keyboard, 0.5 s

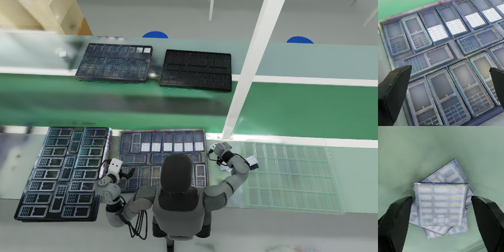R 214 1149 429, 8 100 -1, 76 -5 65, 58. L -294 999 343, 34 59 74, 91 0 -41, 82. Camera 1167, 1 87 50, 100 -2 0

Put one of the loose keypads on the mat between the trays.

R> f1 x21
